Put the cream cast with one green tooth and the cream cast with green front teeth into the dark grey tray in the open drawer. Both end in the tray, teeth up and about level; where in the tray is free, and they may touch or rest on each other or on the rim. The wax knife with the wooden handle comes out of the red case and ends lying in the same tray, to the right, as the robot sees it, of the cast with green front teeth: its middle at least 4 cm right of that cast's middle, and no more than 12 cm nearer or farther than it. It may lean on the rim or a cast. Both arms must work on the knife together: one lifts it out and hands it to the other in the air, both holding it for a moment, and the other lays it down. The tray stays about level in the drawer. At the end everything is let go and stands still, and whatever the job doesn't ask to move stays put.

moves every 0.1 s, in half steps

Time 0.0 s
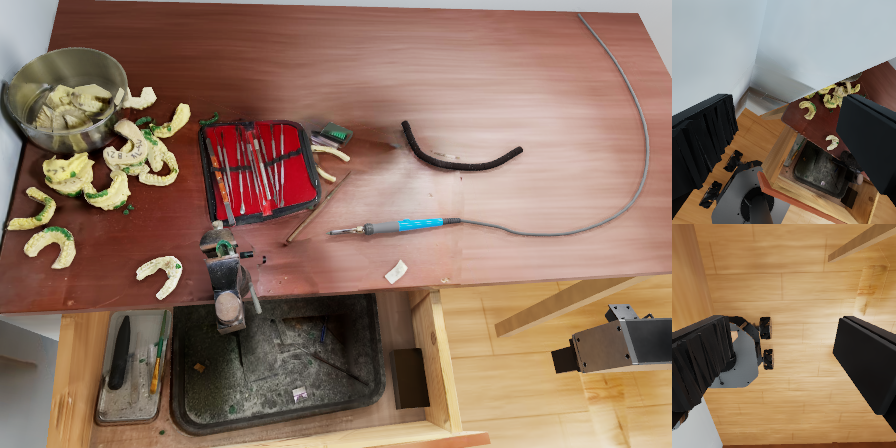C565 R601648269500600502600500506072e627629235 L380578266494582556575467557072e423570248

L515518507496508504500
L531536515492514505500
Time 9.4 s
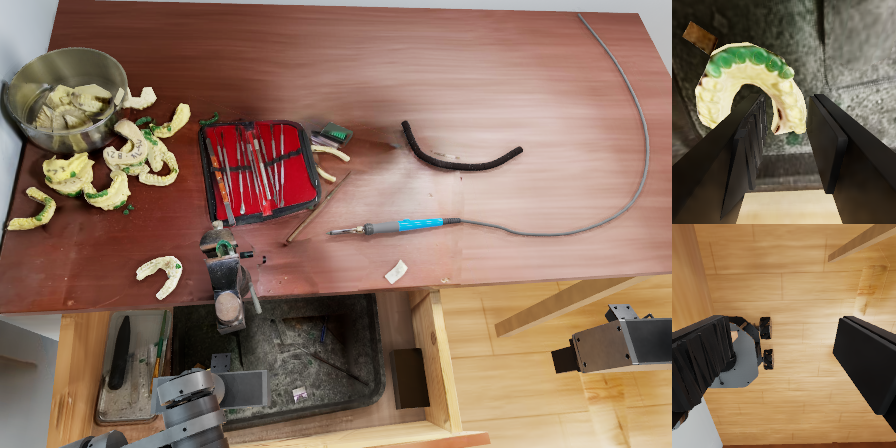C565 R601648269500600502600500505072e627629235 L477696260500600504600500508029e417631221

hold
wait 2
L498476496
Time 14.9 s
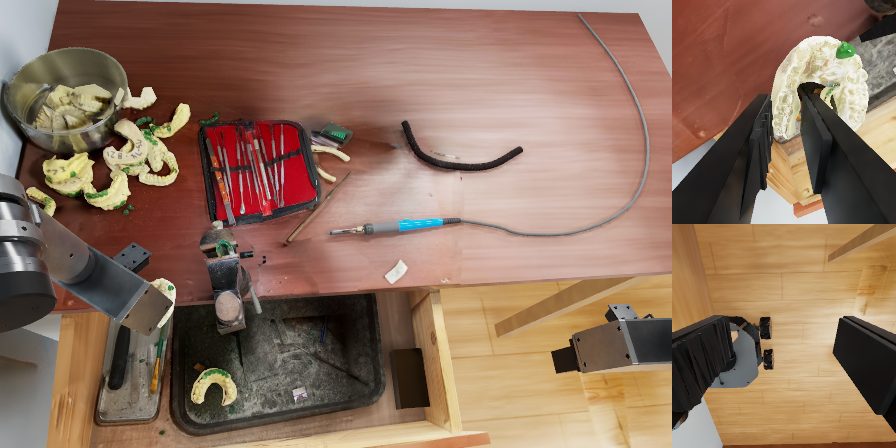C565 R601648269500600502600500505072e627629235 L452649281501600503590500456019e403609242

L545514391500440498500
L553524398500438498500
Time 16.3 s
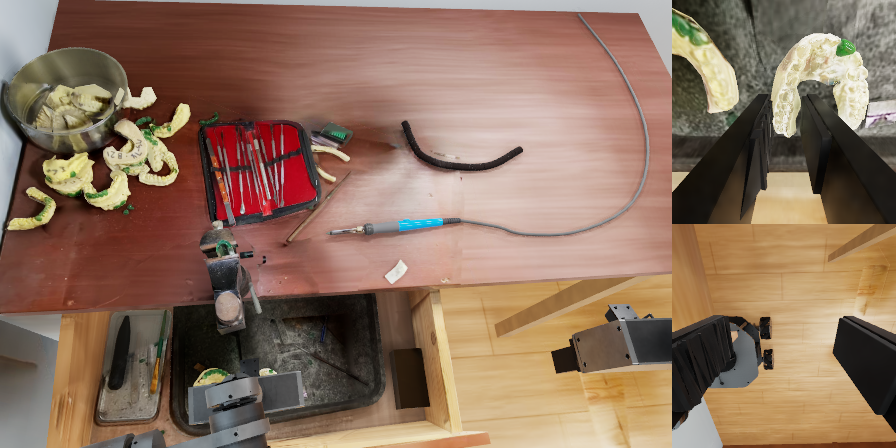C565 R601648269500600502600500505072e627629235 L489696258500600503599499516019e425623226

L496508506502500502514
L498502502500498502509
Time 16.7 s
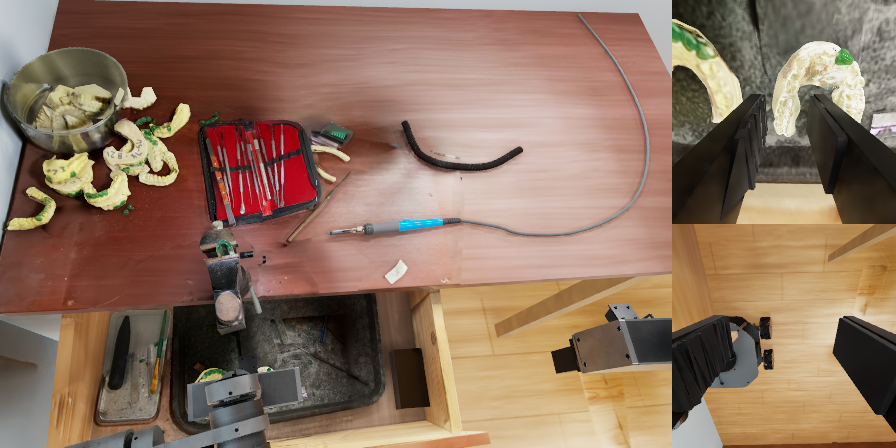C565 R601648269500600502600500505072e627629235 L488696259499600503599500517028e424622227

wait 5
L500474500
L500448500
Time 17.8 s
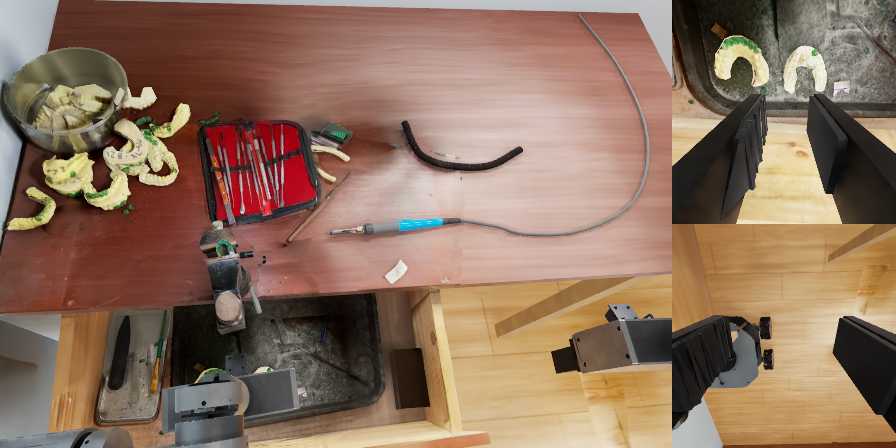C565 R601648269500600502600500505072e627629235 L486670256499600504599500517028e421613235

L482378497504500498500
L482376499504498496500
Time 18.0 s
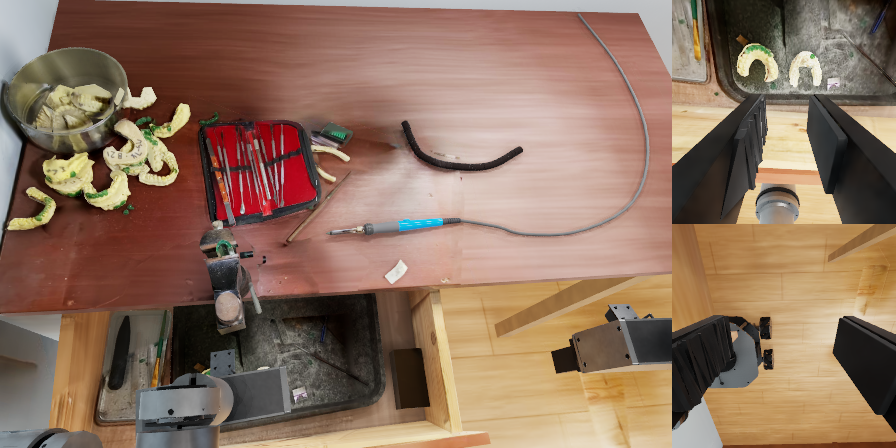C565 R601648269500600502600500505072e627629235 L484657256500600506598499518028e420608238

L472384522506496497500
L464392543508496497500
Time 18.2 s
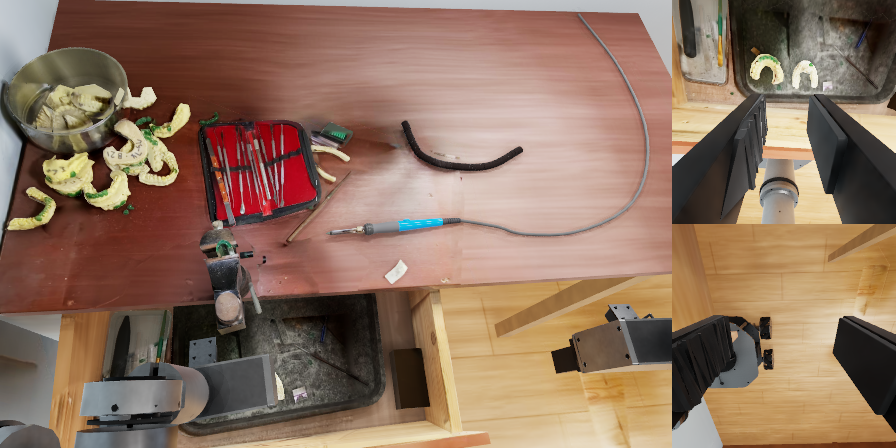C565 R601648269500600502600500505072e627629235 L480645259501600508598498519028e419603241

L454418572515494493500
L448442596519490492500e439466529
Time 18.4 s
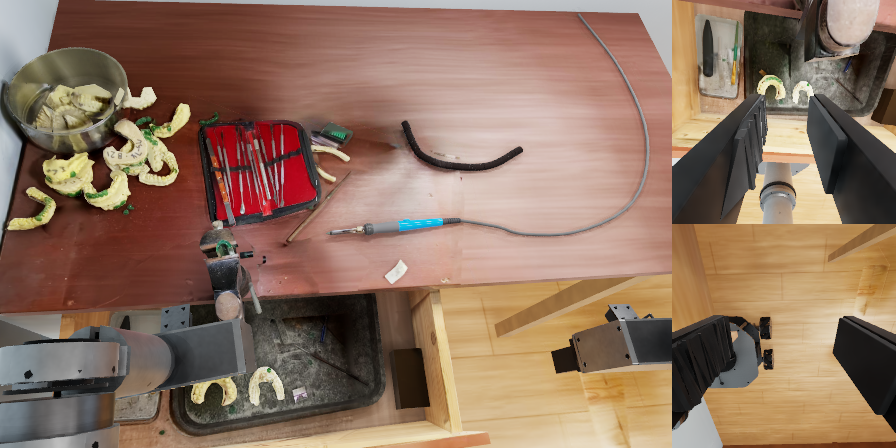C565 R601648269500600502600500505072e627629235 L475637268503599514597494522028e414599244

L441464603519488494500e440476521
L441478609519490494500
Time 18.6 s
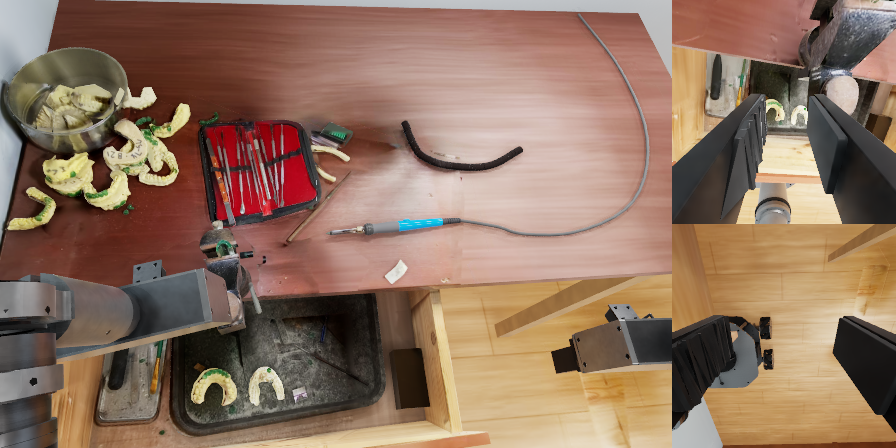C565 R601648269500600502600500505072e627629235 L469633279505598521596489525028e408596246

L443484612517490493504
L443486612516490495500
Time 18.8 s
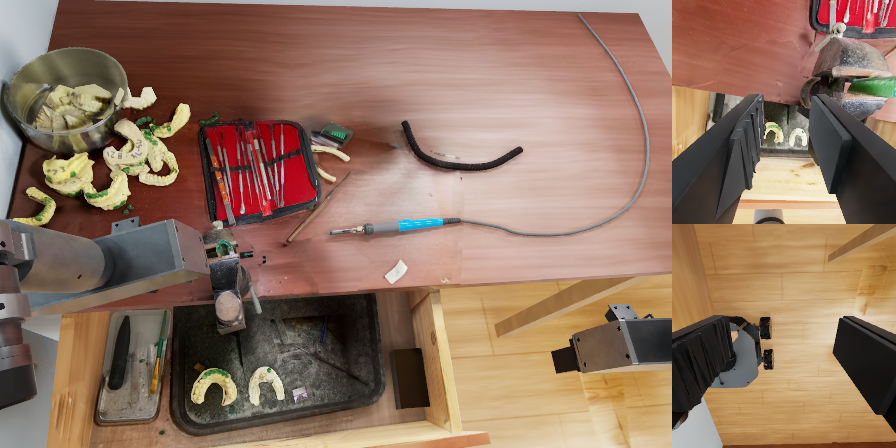C565 R601648269500600502600500505072e627629235 L463631292507596528595485527031e403595247

L462496615517490493500e484502501
L482504621519488494500e506506499
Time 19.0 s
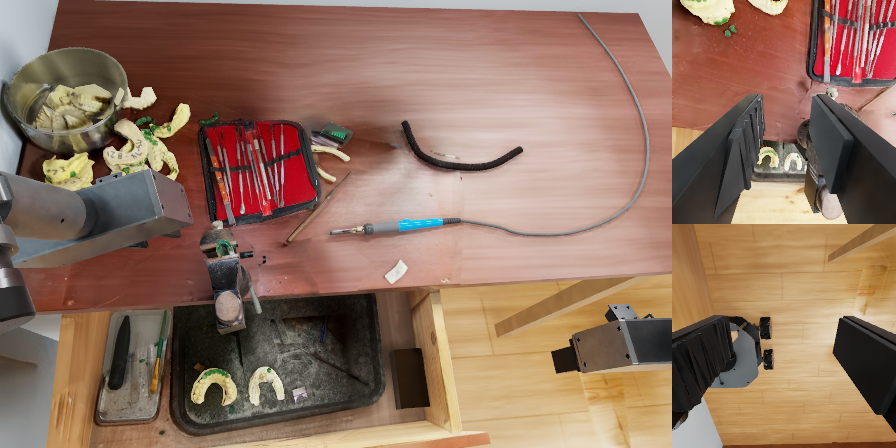C565 R601648269500600502600500505072e627629235 L459631306508593535593480530032e401595247

L519522610516490495500
L550536600512492495500
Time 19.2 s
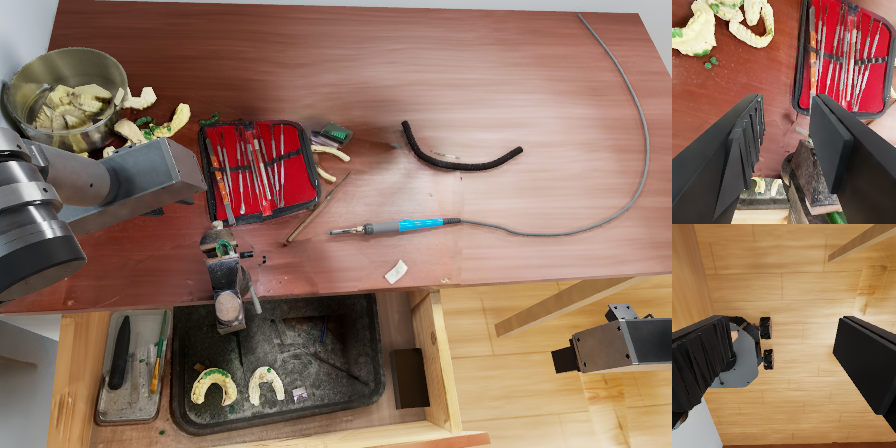C565 R601648269500600502600500505072e627629235 L463634318509591541591476533032e405594247

L555550587512492497500
L554562577512494497500
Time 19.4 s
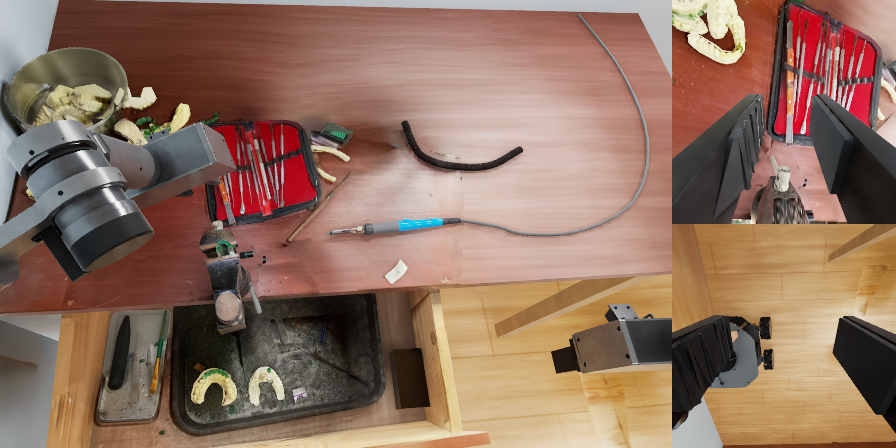C565 R601648269500600502600500505072e627629235 L469640328510588546590473534032e412593246

L532560549506498499500
L508554523
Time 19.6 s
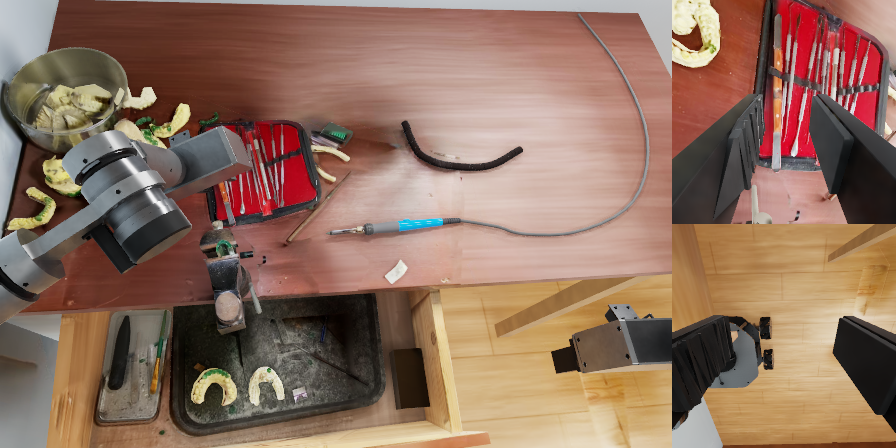C565 R601648269500600502600500505072e627629235 L472646332510588547590472534032e418594245

L501530510
L500506500
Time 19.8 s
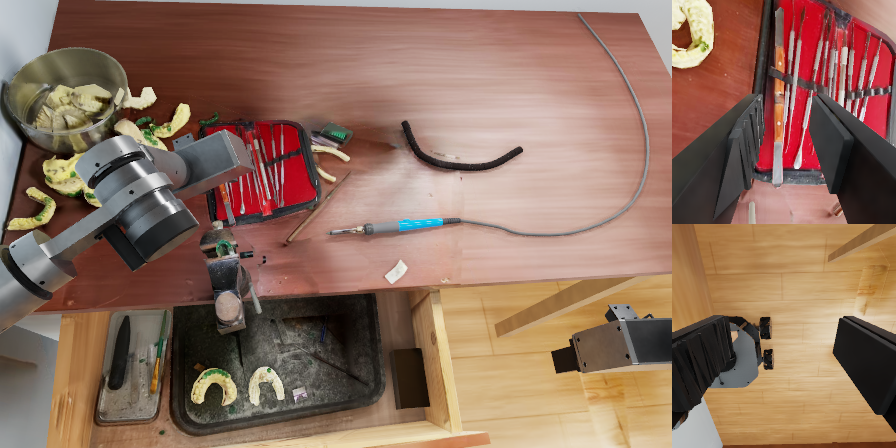C565 R601648269500600502600500505072e627629235 L472649333509588547590472534032e419594244

hold
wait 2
L498524506500500500495
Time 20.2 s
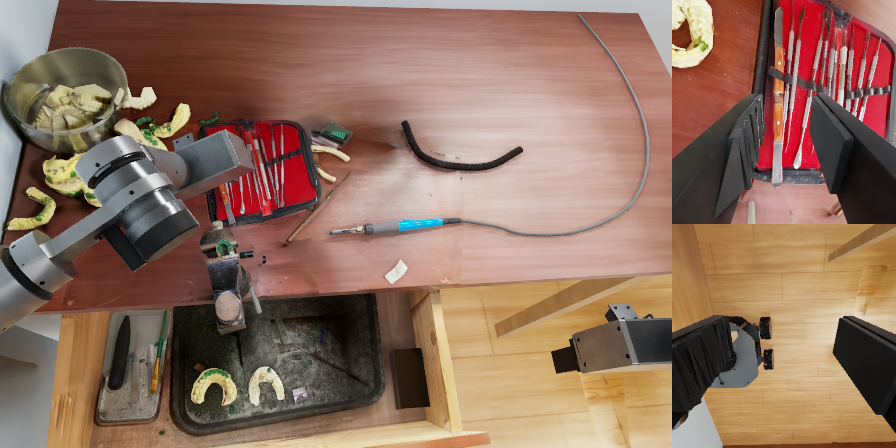C565 R601648269500600502600500505072e627629235 L472649333510587548590472534031e419594244

L495548512500500500495
L496540506498500500493
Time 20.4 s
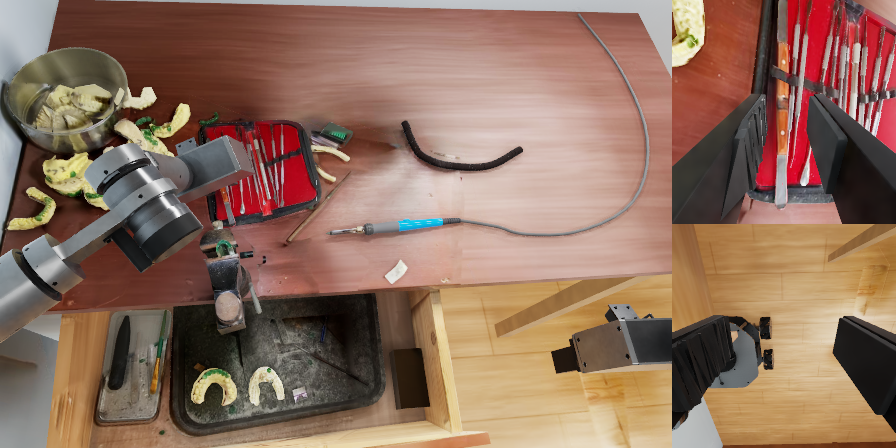C565 R601648269500600502600500505072e627629235 L471654334509588547590472534026e420595243

L498520500498500500493
L500508500500500500493
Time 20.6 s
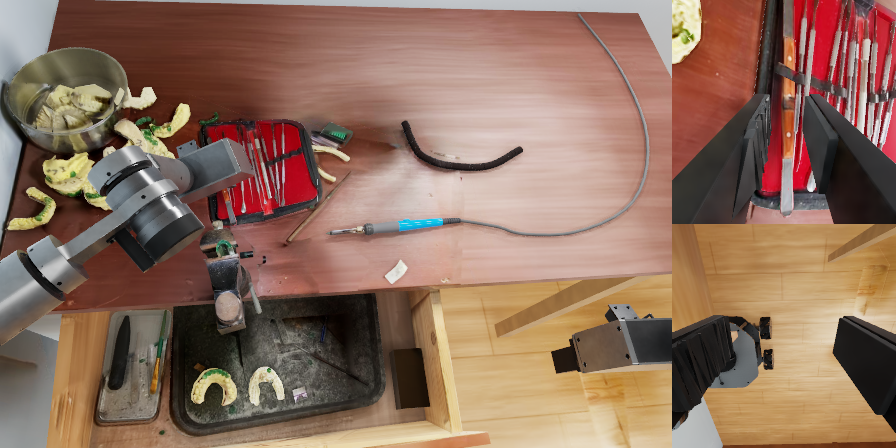C565 R601648269500600502600500505072e627629235 L471655335510588547590472534021e421595243

L500502500500500500493
L500502500500500500493
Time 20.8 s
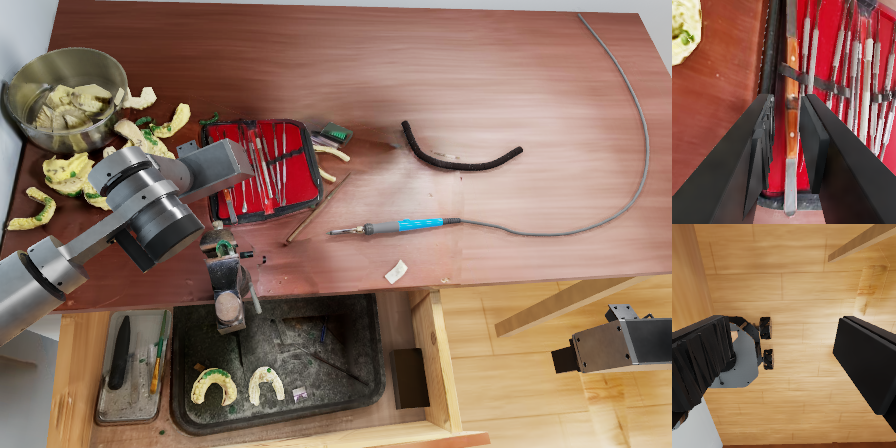C565 R601648269500600502600500505072e627629235 L471655335509587548590472533016e421596243

L500502500500500500493
L500502498500500500494
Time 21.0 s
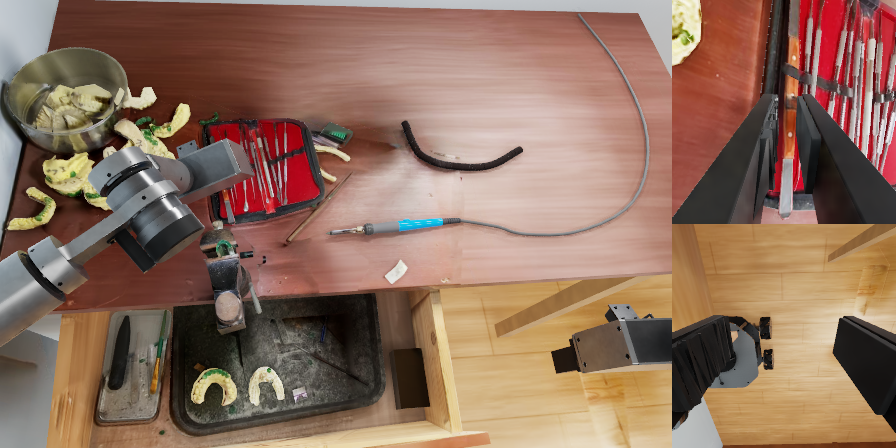C565 R601648269500600502600500505072e627629235 L471655335509587548590472533011e421596243

L500502498500500500495
L500502500500500500495
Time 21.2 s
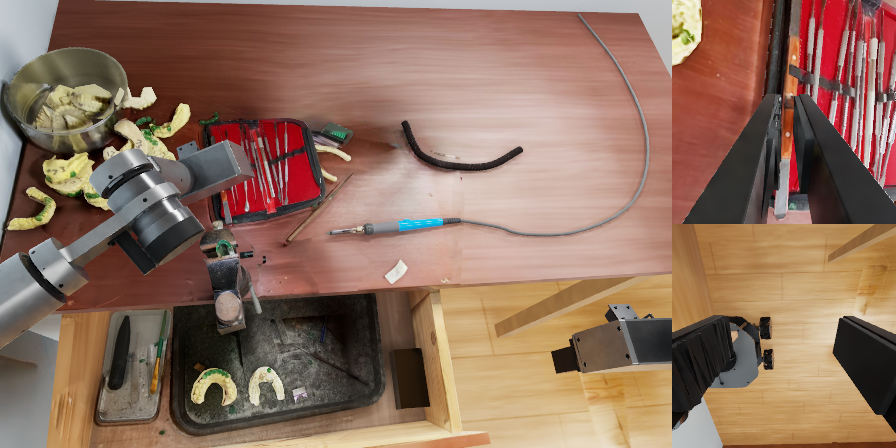C565 R601648269500600502600500505072e627629235 L471655335509587548590473533008e420596243

L500500500500500500495
L500502500498500500495
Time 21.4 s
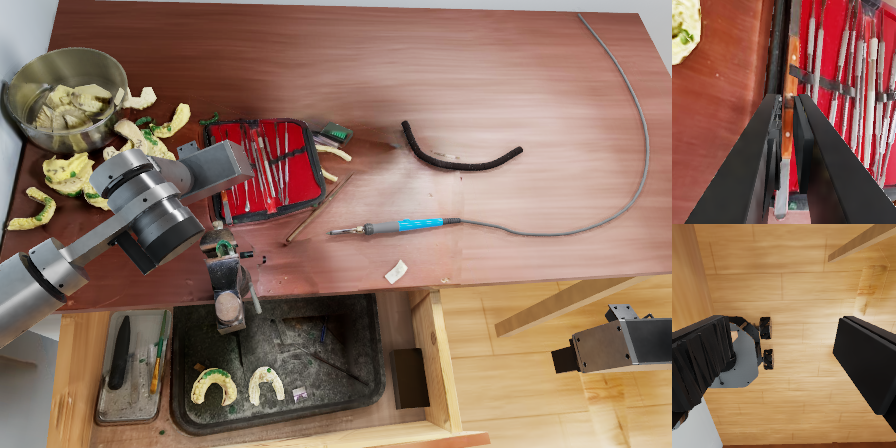C565 R601648269500600502600500505072e627629235 L471656335509587548590472533008e421596243

L500502500498500500506
hold
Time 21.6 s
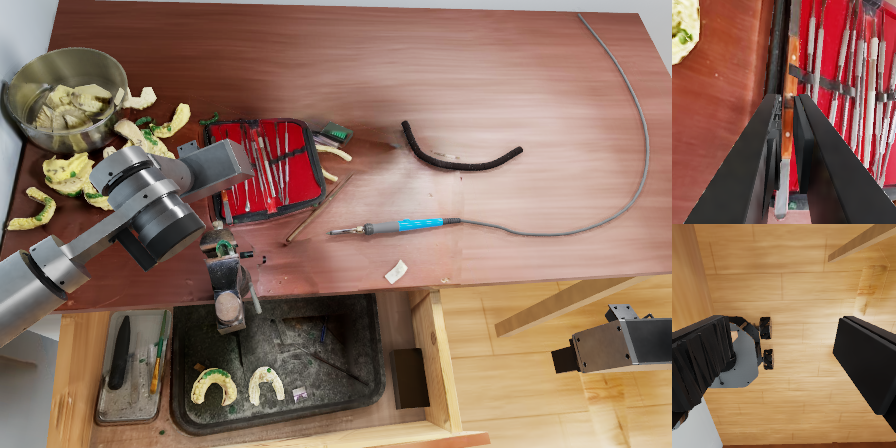C565 R601648269500600502600500505072e627629235 L471656335509588547590472533008e421595243

L500478500
L500454500
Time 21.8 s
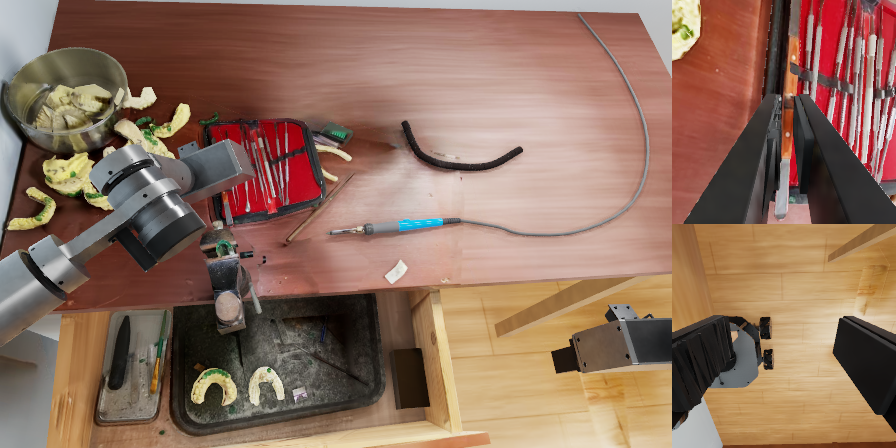C565 R601648269500600502600500505072e627629235 L472654334509588546590473533008e421594243

L498442504
L493436509
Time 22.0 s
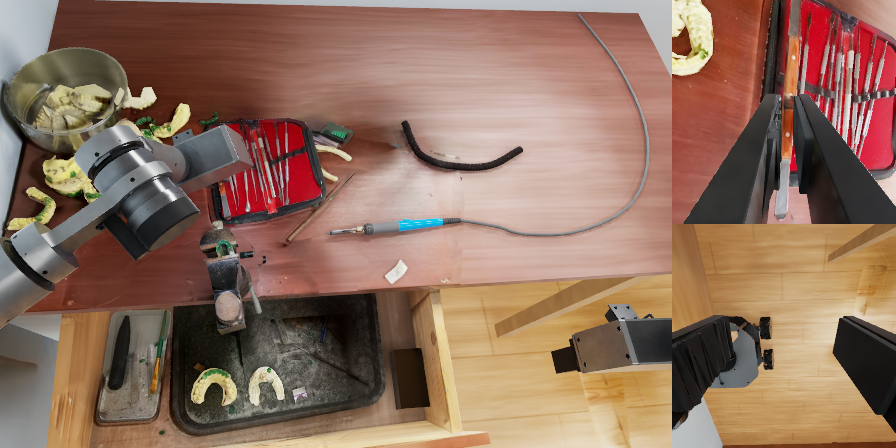C565 R601648269500600502600500505072e627629235 L471647334509588546590473534008e421591244

L496462506
L500490502
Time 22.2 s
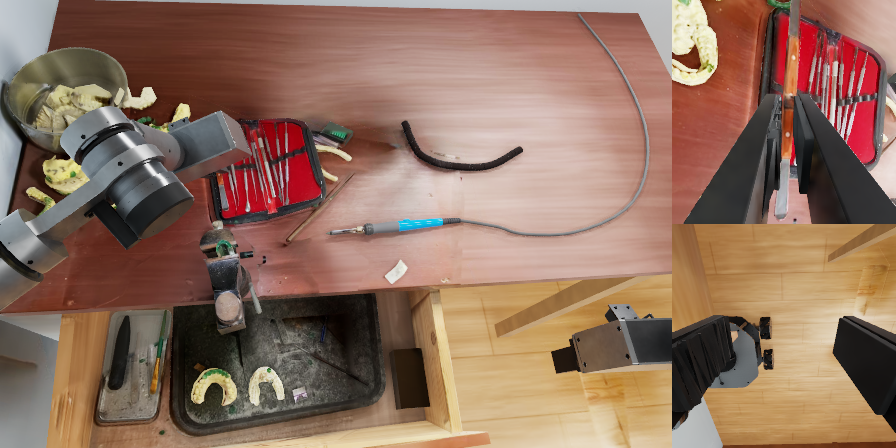C565 R601648269500600502600500505072e627629235 L471644335510588547590472533008e420589245

hold
hold
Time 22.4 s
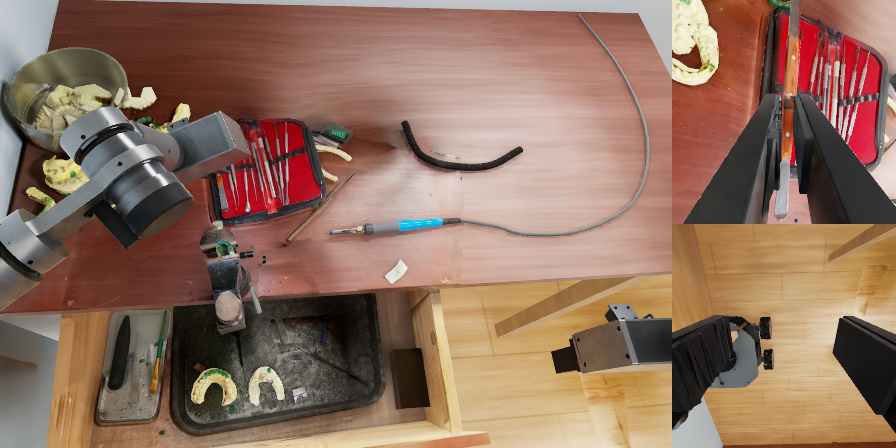C565 R601648269500600502600500505072e627629235 L471644335510588547590472533008e420589245

hold
L504470500500504500500
L506440500500510500500
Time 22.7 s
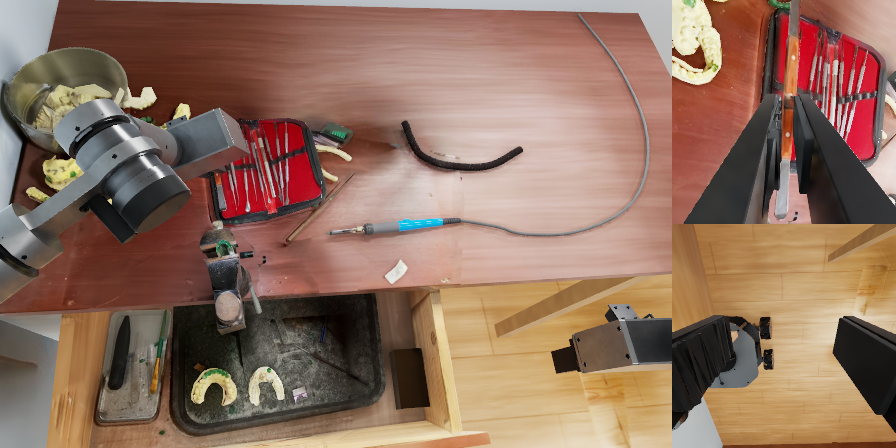C565 R601648269500600502600500505072e627629235 L471640335510588546591473531008e420588245

R480496500504488504500 L517412483502520500500
R460492503505474506500e501492508 L527396466502526500500
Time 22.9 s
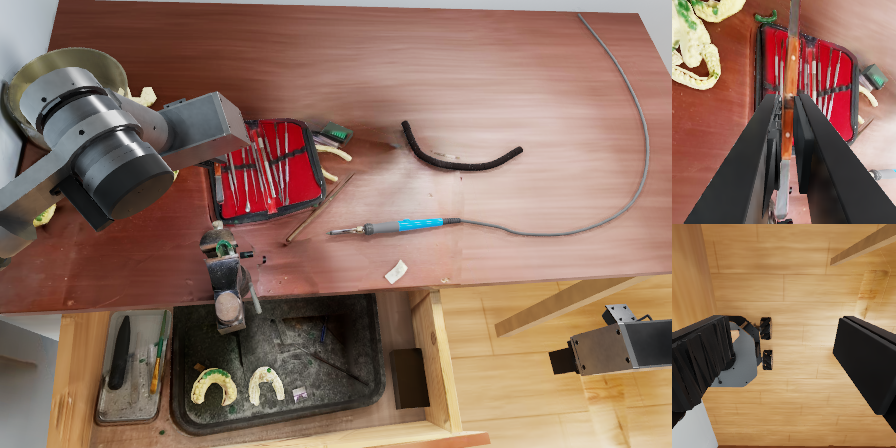C565 R598648269498600503599502512072e627629236 L473630332514588545593473523008e418584246

R434486503509460511500e495490516 L535422445502546500500
R418482501511448513500 L538456427502562502500
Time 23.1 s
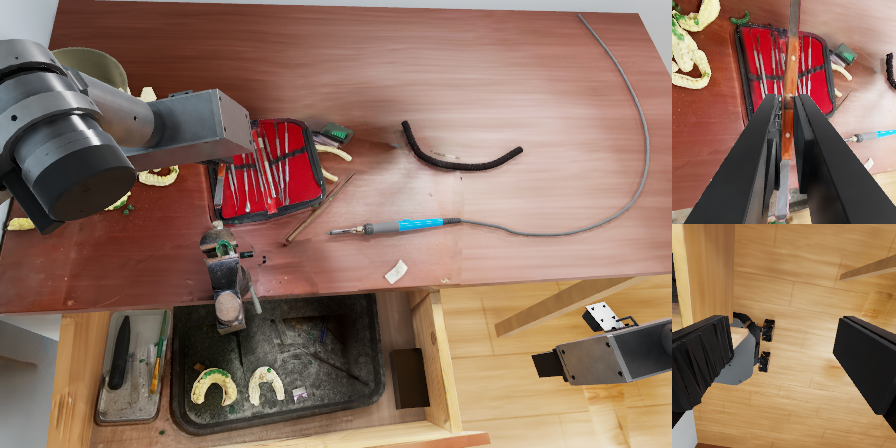C565 R590646269493600506595505529072e626628238 L478622325523588542596474503008e414584248

R407480502513442515500 L540488407502564502500
R403478504515440515500 L545506395502564502500
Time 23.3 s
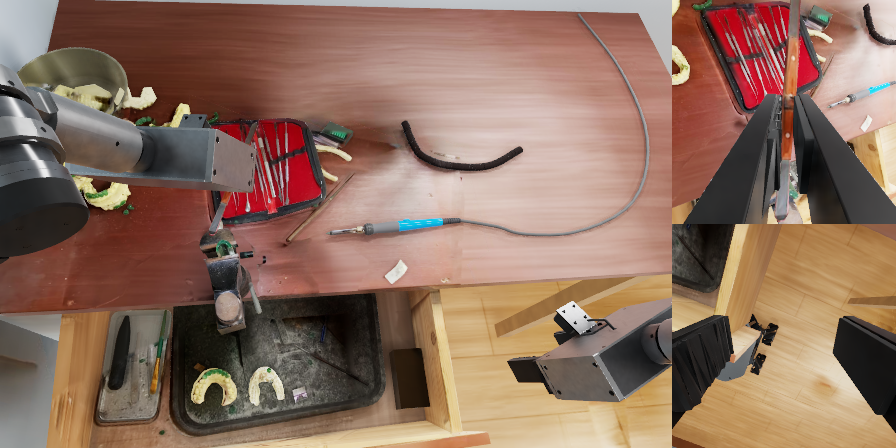C565 R580644270485599509586509551072e622628240 L482622314532588536594475478008e409588248

R403480504515442515500e476490522 L545514389502564502500e487552493
R402480502513442515500e478488522 L546514385502564502500e501550488
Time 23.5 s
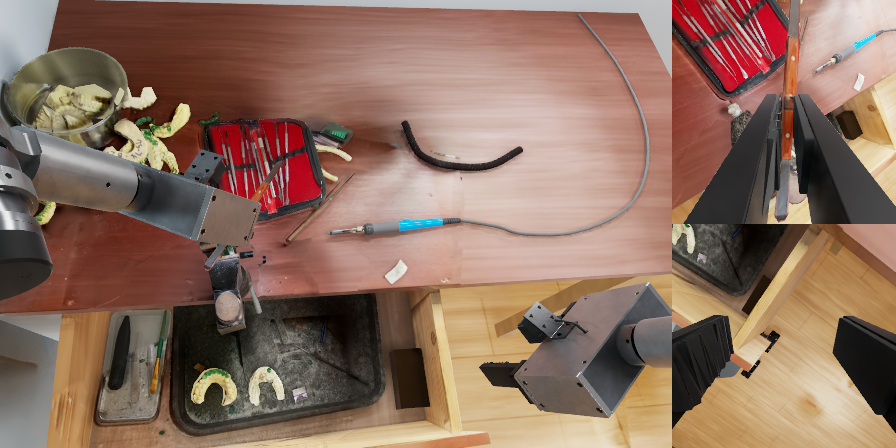C565 R569642270477597510571510570072e619627242 L486623302538588528587477456008e408593247

R404480500513440515500 L549520390500564502500
R404478502513440517500 L551526394500564504500
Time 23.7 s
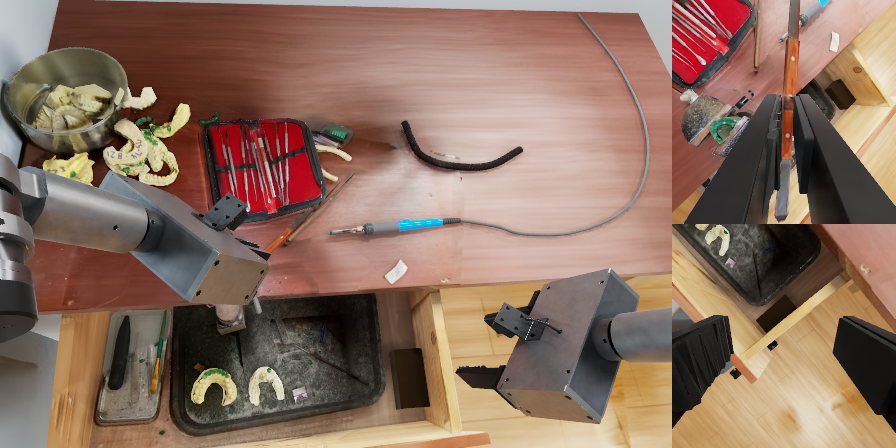C565 R558639271469595509552510585072e615626245 L492625290543588518573478435008e408597246

R404482500513442515500 L552538404502564504500
R404486498513442515500 L555548416502566502500
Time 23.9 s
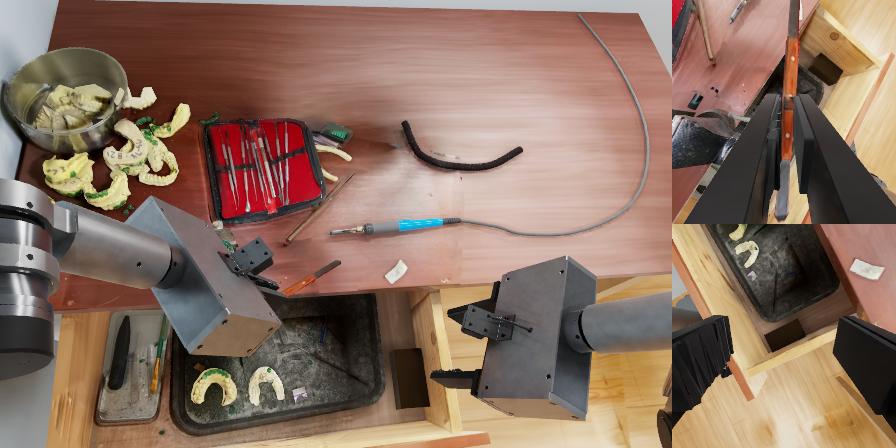C565 R548637271461592505531507595072e611626247 L498630280545589507554479418008e411599245

R398488496513444515475 L554562430500564502500
R394492493513446515475 L555568444502560500500
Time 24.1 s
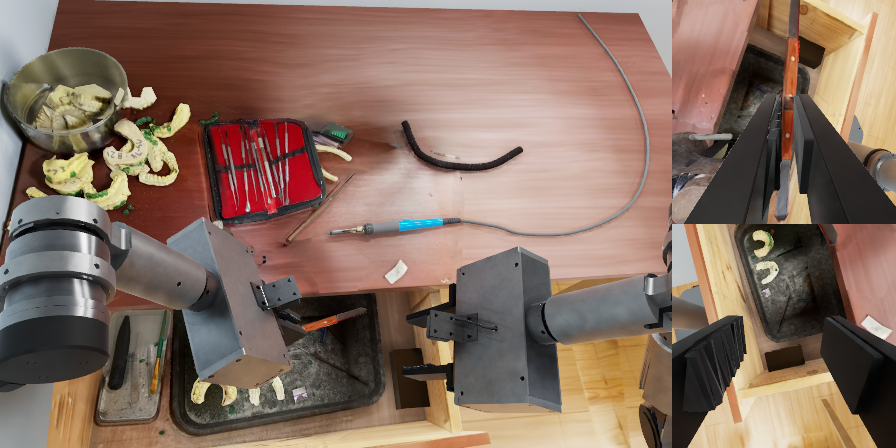C565 R536636270455589501509504600051e606625248 L504637273545589497532480407008e415600243

R418496493509460511482 L543556461502544500500
R446498494505474506487 L530542478500530502500
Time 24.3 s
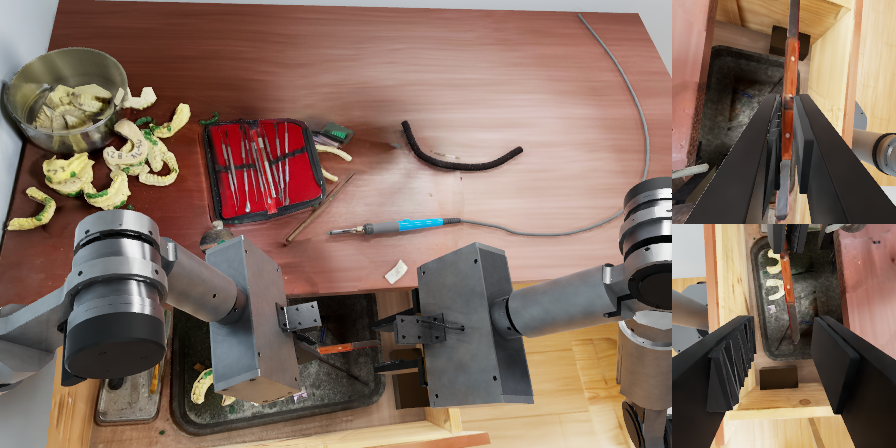C565 R528636270452588497496501600038e602625249 L508643269544589490518481404008e418601242

R474498496502486502500 L515522489500516500500
R494500498 L504504496
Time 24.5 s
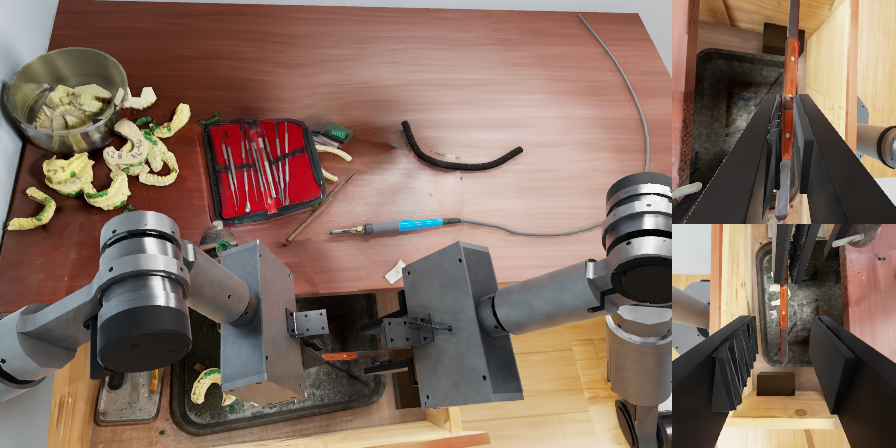C565 R526636269452587496492500600037e600625250 L509644268543589489514481403008e420601242

hold
hold
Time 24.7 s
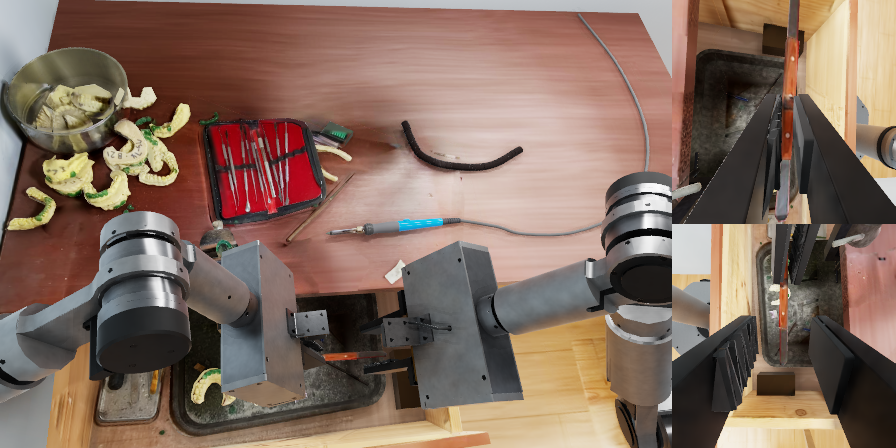C565 R526636269452587496492500600036e600625250 L509644268543589489513481403008e420601242

hold
R488518499500500500495
R478536498500500500495
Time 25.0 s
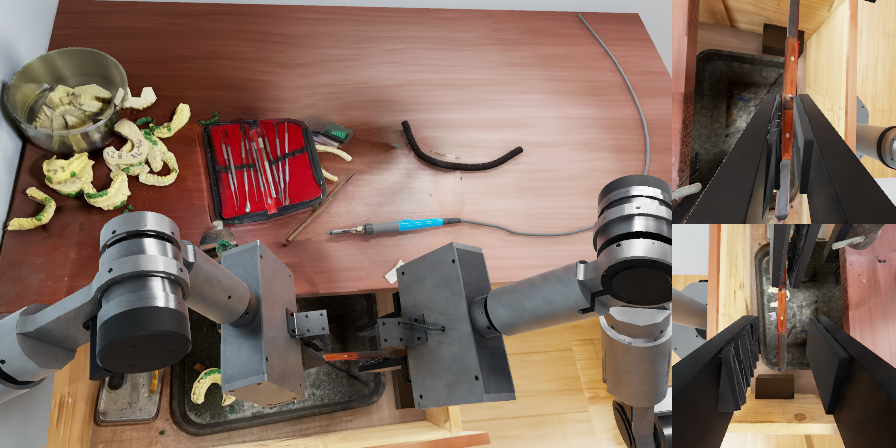C565 R524638269451587496492500600033e599626249 L509644268543589489513481403008e420601242

R478540498500500500493
R478536496500500500493
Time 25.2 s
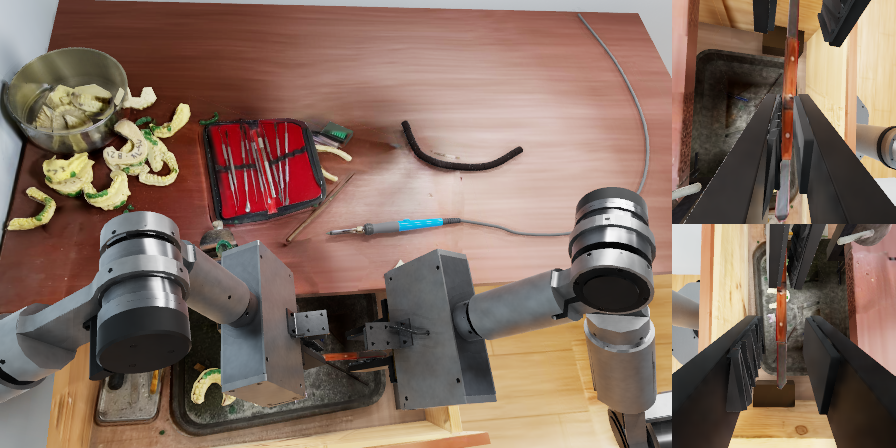C565 R522642269451587497492499600027e599628247 L509644268543589489513481403008e420601242

R482532497500498500494
R486528497
